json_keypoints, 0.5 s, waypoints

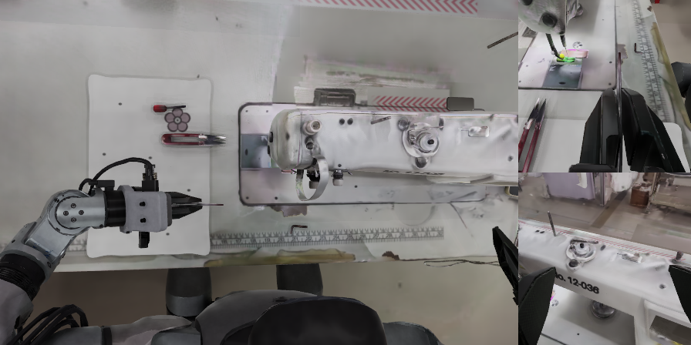R 170 -272 308, 87 40 -28, 41 -91 -3, 82. L 161 112 108, 5 -92 -39, -100 -5 0, 4. Camera 207 118 752, 1 -15 -99, 5 -99 15
{"right": {"points": [65.8, -320.9, 341.9, 149.1, -226.0, 309.5, 191.3, -318.5, 306.7]}, "left": {"points": [155.2, 221.8, 155.5, 148.9, 111.1, 108.1, 173.2, 112.4, 108.1]}}

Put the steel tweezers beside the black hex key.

{"right": {"points": [65.8, -320.8, 342.0, 149.1, -225.9, 309.5, 191.3, -318.5, 306.7]}, "left": {"points": [98.4, 99.0, 102.3, 89.1, -2.7, 38.4, 109.1, -2.4, 38.2]}}
